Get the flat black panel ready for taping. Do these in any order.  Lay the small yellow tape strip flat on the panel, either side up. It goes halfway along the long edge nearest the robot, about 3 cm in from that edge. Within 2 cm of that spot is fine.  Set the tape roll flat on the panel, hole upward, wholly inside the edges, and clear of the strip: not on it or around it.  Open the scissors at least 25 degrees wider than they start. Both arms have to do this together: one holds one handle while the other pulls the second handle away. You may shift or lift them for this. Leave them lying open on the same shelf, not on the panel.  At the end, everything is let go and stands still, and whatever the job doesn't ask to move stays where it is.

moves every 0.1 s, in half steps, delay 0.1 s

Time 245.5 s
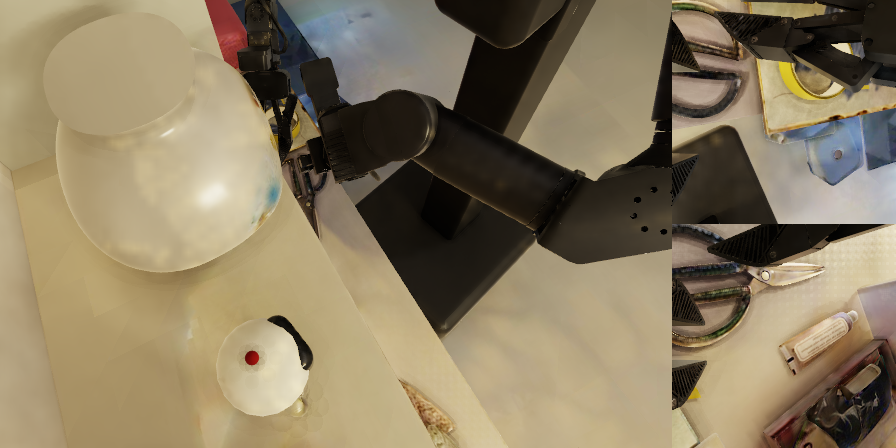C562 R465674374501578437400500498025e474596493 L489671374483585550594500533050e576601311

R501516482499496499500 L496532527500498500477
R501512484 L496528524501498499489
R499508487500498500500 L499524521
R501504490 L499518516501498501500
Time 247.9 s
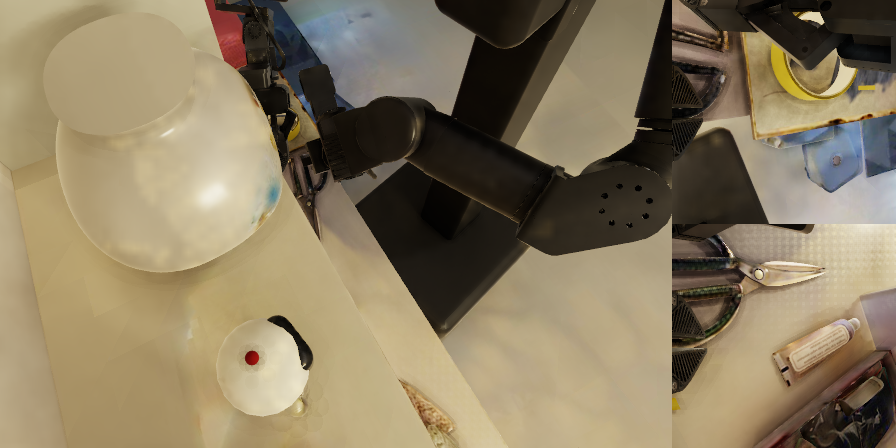C562 R466677370504578437400500494007e474599489 L487678380481585550594500535008e575605315

hold
hold
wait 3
R494500497500494500494
R490500493500490500494
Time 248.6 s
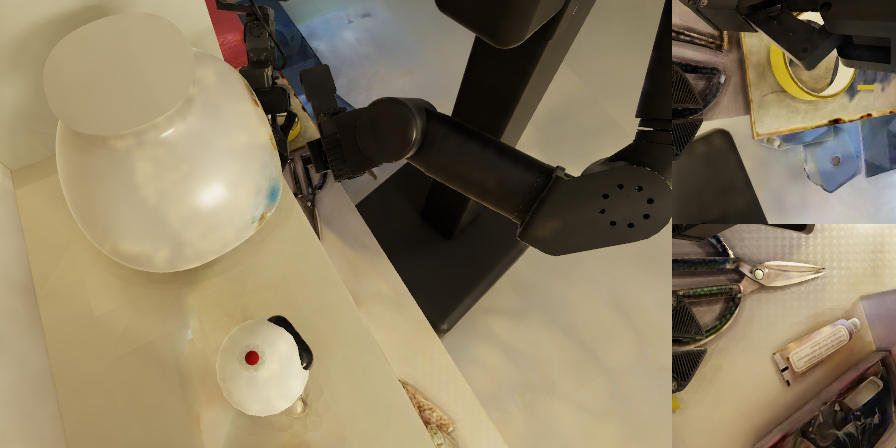C562 R466677370505577437400500492007e473599488 L487678380481585550594501535007e575605315

R487500487500482500494
R484500482500474500494
R483500480500472500494
R484500479500472500494
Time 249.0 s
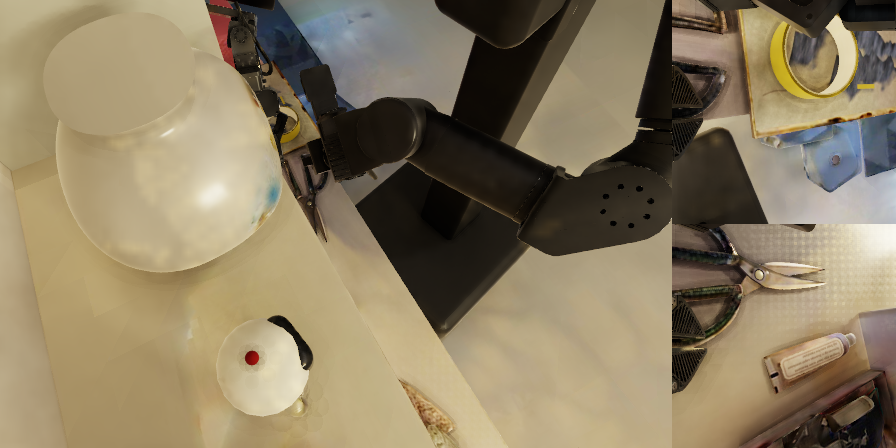C562 R464677367514577438402500478007e469598485 L488678380481585550594500535007e575605315

R484500479501474501494
R484500476501474501494
R486500475500474500494
R487500473500474500494
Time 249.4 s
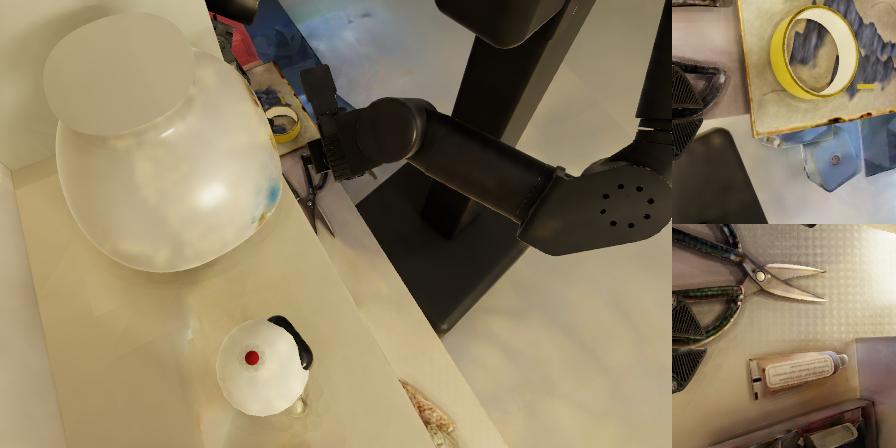C562 R462677363528578443410500456007e464598477 L488678380481585550594500535007e575605315

R490500476500476500494
R490500479500480500494
R493500482500484500494
R493500484500488500494
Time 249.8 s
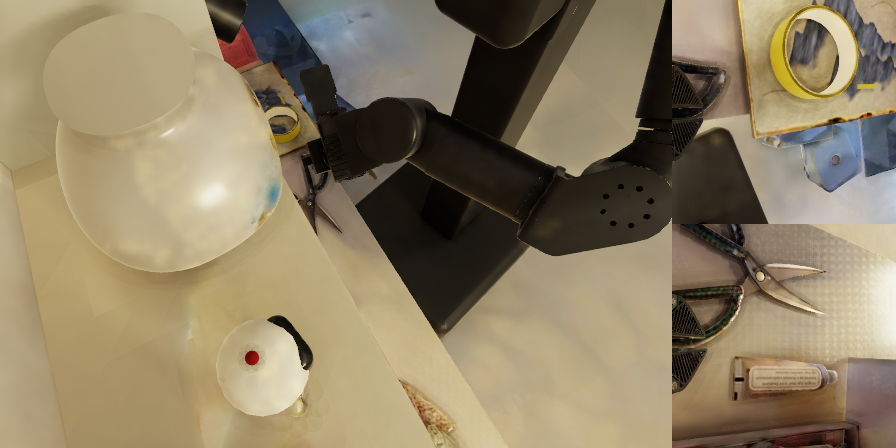C562 R461677360536578448418500443007e461599471 L488678380481585550594500535007e575605315

R494500489500492500494
R496500490500494500494
R496500493
R496500496
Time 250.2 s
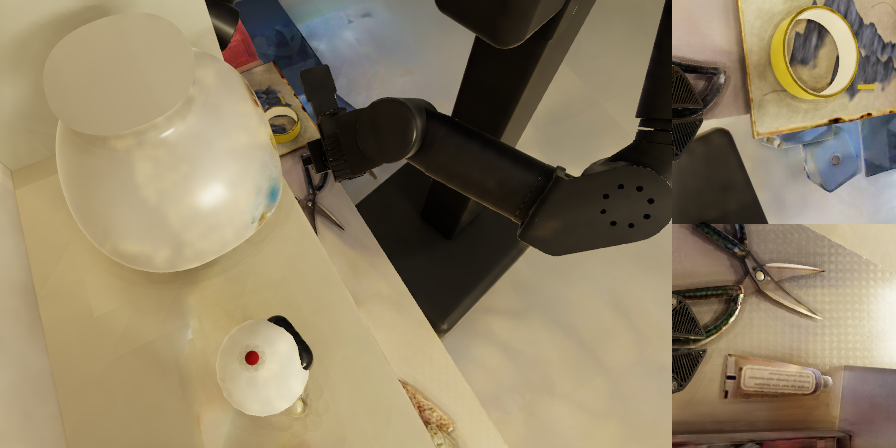C562 R460677358539578451422500438007e460599467 L488678380481585550594500535007e575605315

R497500497
R497500497
R497500497
R497500497
R497500497
R497500497
R497498497500502500518 L500500500499500499518
R497498497500502500518 L500500500499500499518
R499498499500500500515 L499498501500500500514
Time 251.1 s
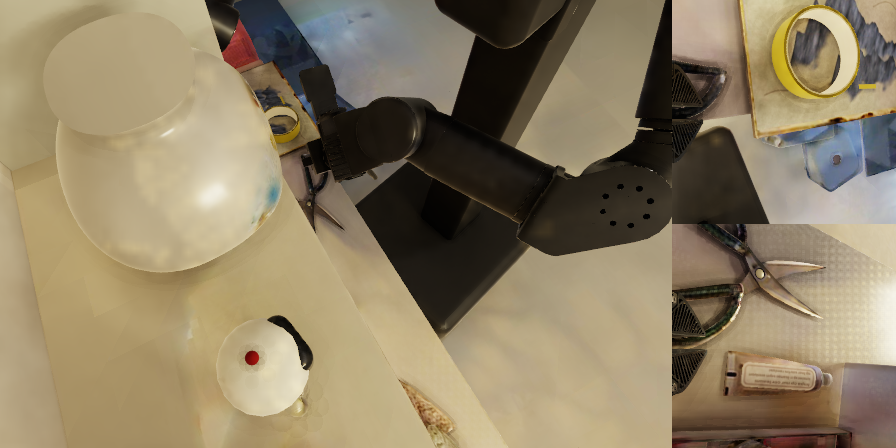C562 R459677358538578450421500439018e460599467 L488678380482585550594499535018e575604315

R503496500500500500506 L494498500501500501506
R500486506 L497488494
R494478511 L500480489
R494466528499506499500 L503458480
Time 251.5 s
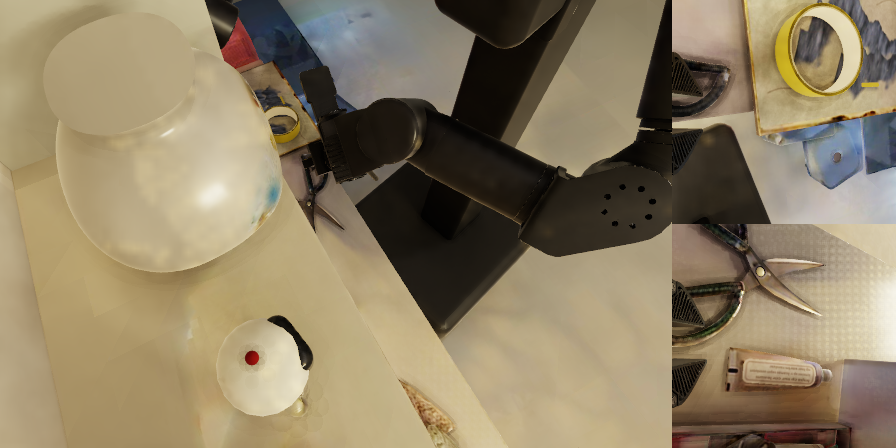C562 R458675359538578450421499439023e460597470 L489677378483585550594498535024e576603313

R500454542499514499500 L501440473
R510456552500520497500 L500436469
R518460552500524497500 L500440469
R521468549500522497500 L500448475
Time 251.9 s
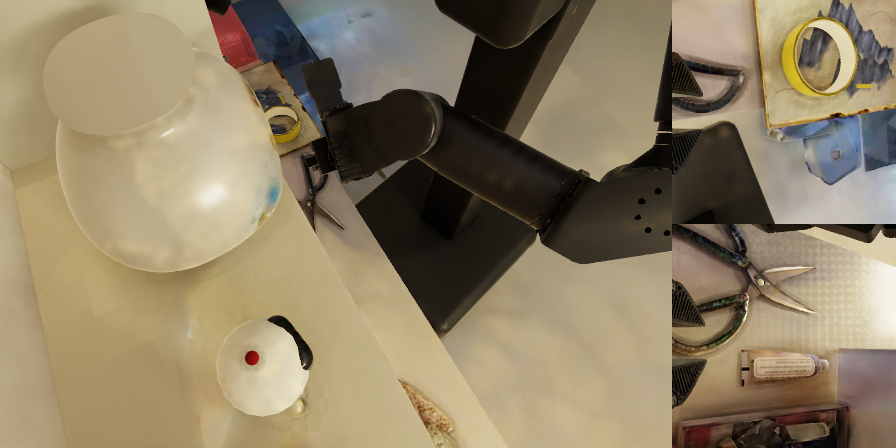C562 R458666367530577444412499452023e460591481 L491667373483585550594498535024e578600309

R521472544500518497500 L497452477
R518480535500516497500 L499460484
R516484530501512499500 L496464487
R513490521501508499500 L496474493
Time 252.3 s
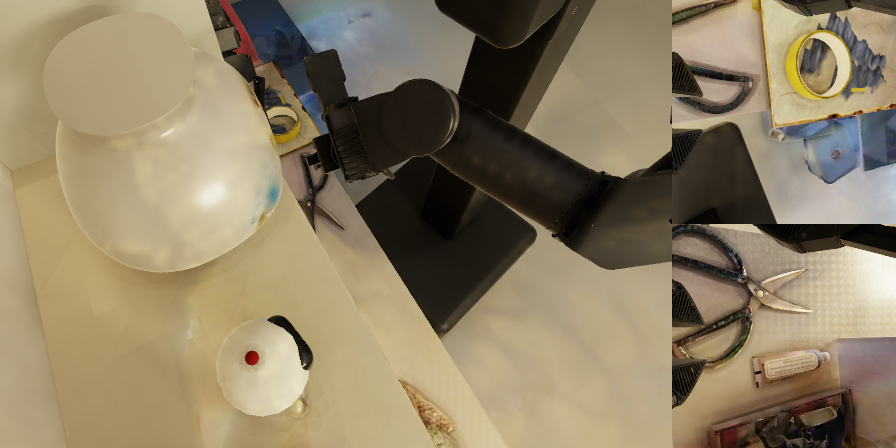C562 R460661374523577440407499464023e462584491 L493660369483585550594498535024e581597306

R511492514 L494478494
R510496507 L496484499
R508496503 L493488501
R507498501 L493492504
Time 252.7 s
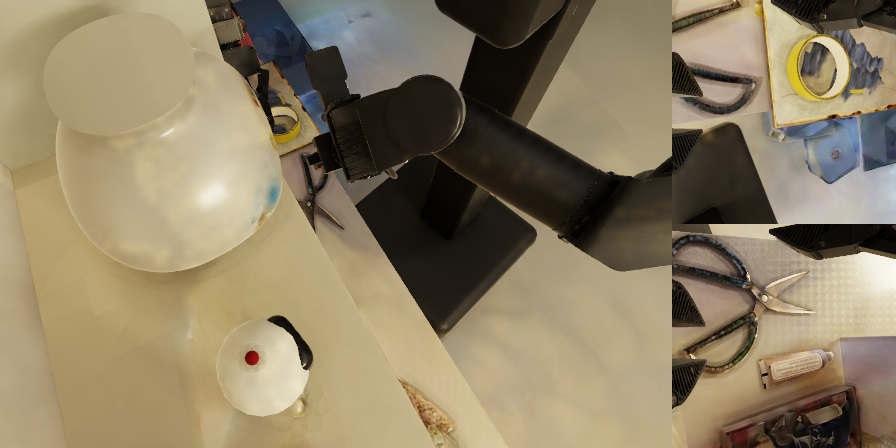C562 R460660376521577440406499465023e462582493 L493659367483585550594499535024e581596305

R506500500 L493492504
R506498500 L493492504
R506498500 L493492504
R506498500 L493490504
R506500500 L496492504
R506500500 L497494503
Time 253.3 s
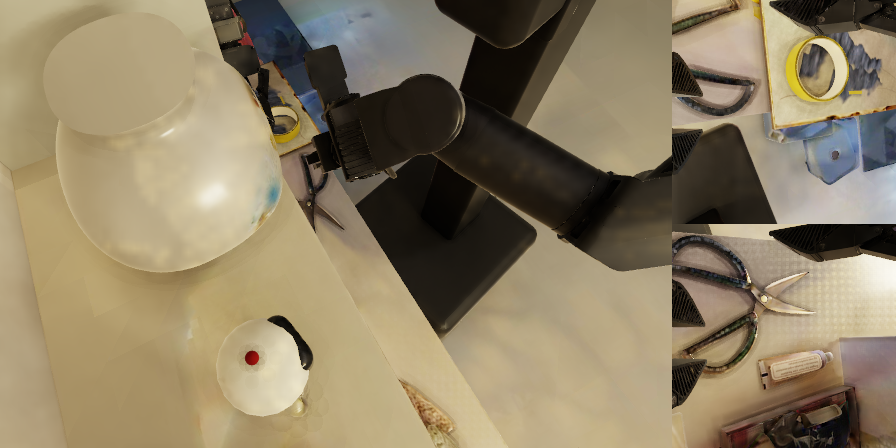C562 R461660376521577440406499465023e462581493 L492658367482585550594499535024e581596305

R506500500 L497496503
R506500500 L497496503
R504500499 L497496503
R504498499 L497496503
R504498499 L497496503
R504498499 L497496503
R504498499
R504498499
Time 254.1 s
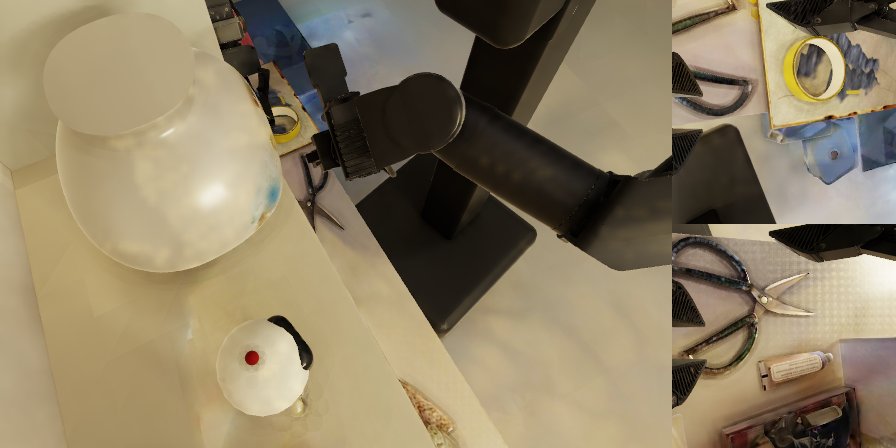C562 R461660376522577440406499465023e462581493 L492658368482585550594499535024e581596305

hold
hold
hold
hold
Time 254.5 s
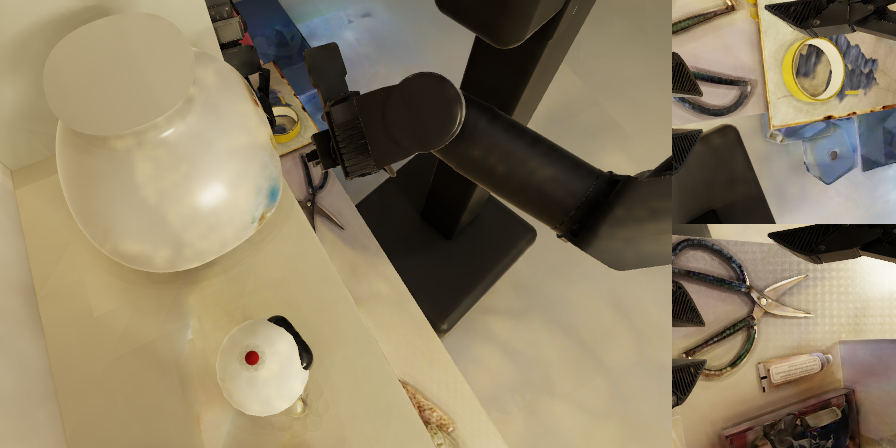C562 R461660376522577440406500465023e462581493 L492658368482585550594499535024e581596305

hold
hold
hold
hold
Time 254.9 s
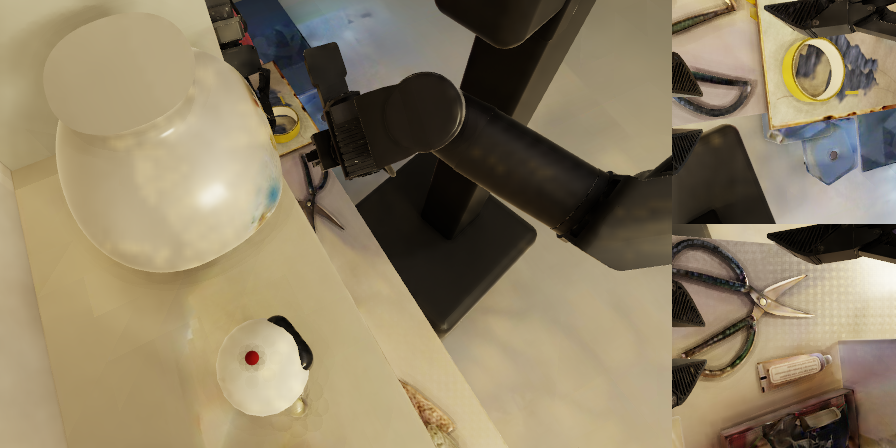C562 R461660376522577440406500465023e462581493 L492658368482585550594500535024e581596305

hold
hold
hold
hold
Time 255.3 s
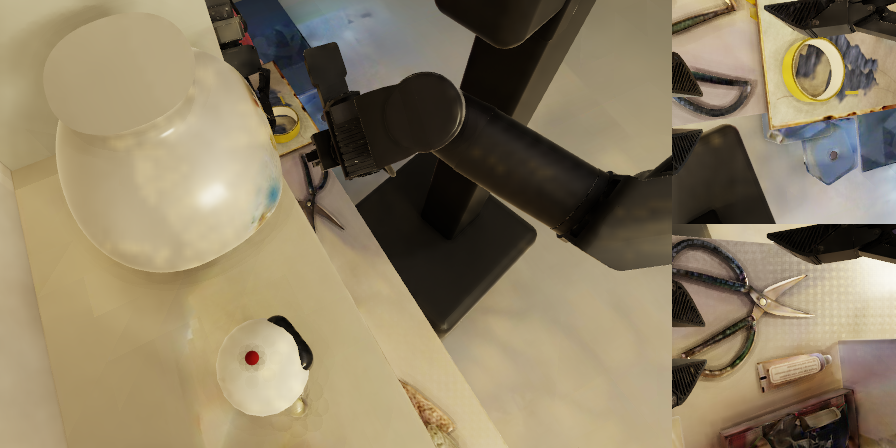C562 R461660376522577440406500465023e462581493 L492658368482585550594500535024e581596305

done
